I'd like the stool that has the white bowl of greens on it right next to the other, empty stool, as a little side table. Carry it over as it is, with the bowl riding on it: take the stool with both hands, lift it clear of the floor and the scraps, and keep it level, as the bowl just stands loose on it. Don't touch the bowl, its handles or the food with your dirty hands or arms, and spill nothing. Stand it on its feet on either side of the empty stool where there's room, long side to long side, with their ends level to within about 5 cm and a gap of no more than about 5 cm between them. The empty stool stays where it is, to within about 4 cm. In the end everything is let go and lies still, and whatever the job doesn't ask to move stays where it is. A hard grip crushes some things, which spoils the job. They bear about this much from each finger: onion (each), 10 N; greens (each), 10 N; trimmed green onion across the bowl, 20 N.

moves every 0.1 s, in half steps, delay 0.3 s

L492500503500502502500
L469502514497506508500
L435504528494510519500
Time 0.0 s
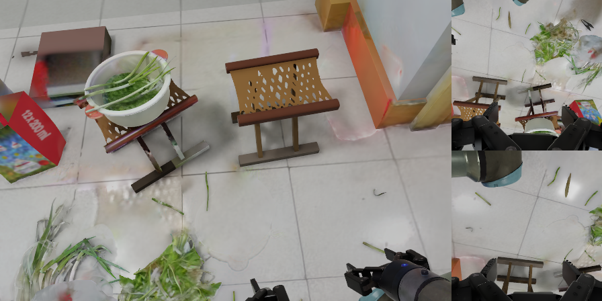C562 R562699287486588545405501469087 L488624263486588546404500471087

L399506545490516530500
L368508557487522538500
L349510569483526542500
L336514579480526547500
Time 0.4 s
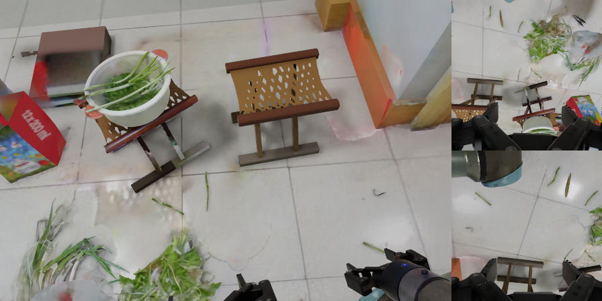C562 R562699287486588545405501469087 L480625266482588544404492475087

L329520588478528551500
L330524590476528553500
L336526591474526554500
L346528590472524552500
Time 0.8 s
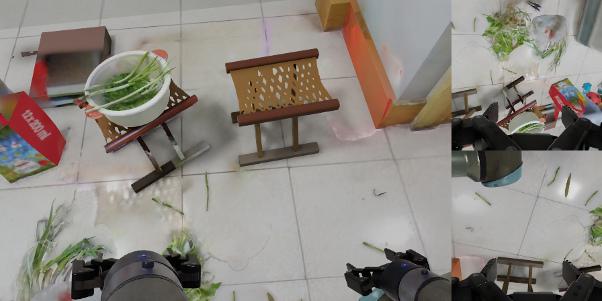C562 R562699287486588545405501469087 L453627279464585539407464492087

L360530586470520550500
L377532578471518546500
L398532569473514540500
L416530557476512533500
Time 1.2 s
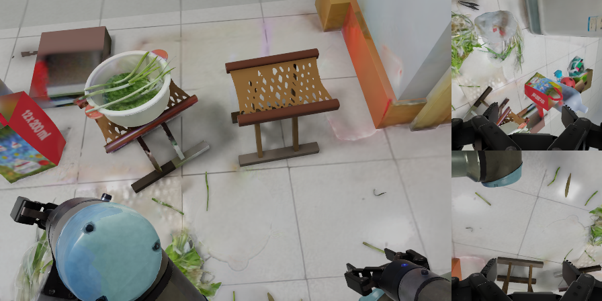C562 R562699287486588545405501469087 L424631295443575533424436514087

L435526544479508527500
L454520532485506522500
L472514522492504513500
L489508509497502506500
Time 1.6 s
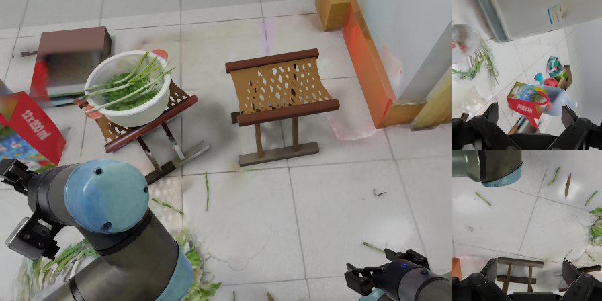C562 R562699287486588545405501469087 L404637308427563527446423534087

L497504504
L500502500
hold
hold
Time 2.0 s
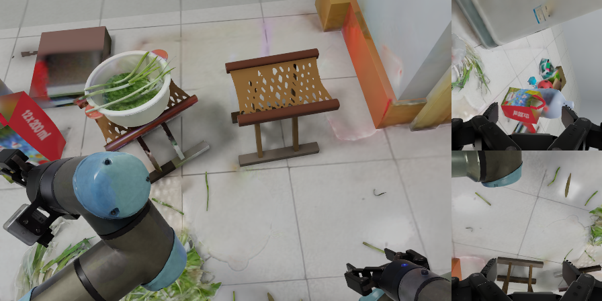C562 R562699287486588545405501469087 L401639310424560526451421537087

L497500508
L486506532504504498500
L470514566510510497500
L454522602516516496500
L440530632522520495500
L429536656524524495500
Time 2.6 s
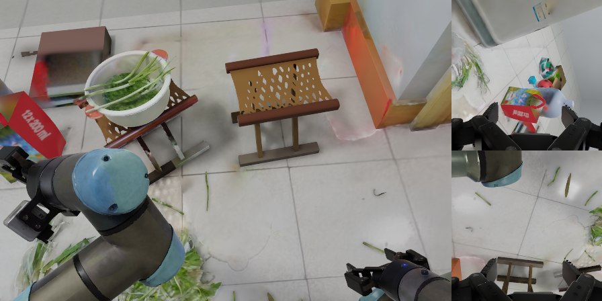C562 R562699287486588545405501469087 L399640314425560528451421537087

L421546673528530497500
L414554686530534498500
L411562690532536500500
L410570686532540502500
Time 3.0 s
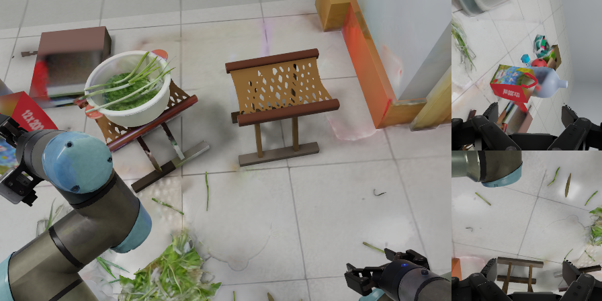C562 R562699287486588545405501469087 L388645338431557545453418533087

L415582676533542506500
L421592659533546508500
L431604642531546510500
L442612618530546512500
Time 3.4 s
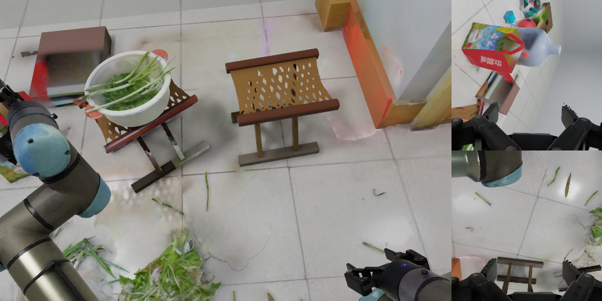C562 R562699287486588545405501469087 L371659376447543573462411524087

L455622594528546515500
L468632568526544517500
L481638545522544517500
L495638525521540520500
